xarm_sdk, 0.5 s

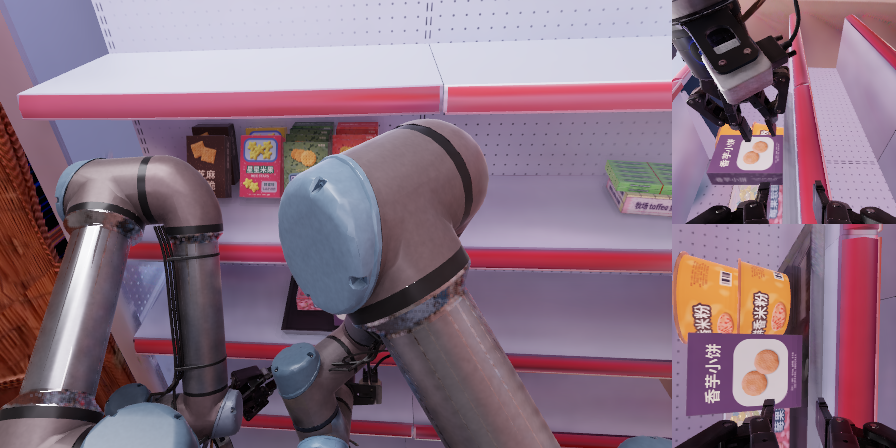R 401 99 59, 97 0 -26, -26 -1 -97, 36. L 341 235 13, 66 -75 1, 1 0 -100, 37. Camera -246 13 790, 83 11 -55, 10 -99 -5
right.set_servo_cartesian([401.3, 99.3, 58.7, -105.1, -0.4, -89.8])
right.set_gripper_position(354)
left.set_servo_cartesian([341.4, 235.3, 13.3, -89.4, 0.5, -138.9])
left.set_gripper_position(360)

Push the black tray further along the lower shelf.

right.set_servo_cartesian([400.0, 87.5, 60.4, -105.4, 2.4, -90.6])
right.set_gripper_position(262)
left.set_servo_cartesian([341.2, 235.2, 13.4, -89.5, 0.4, -138.8])
left.set_gripper_position(357)
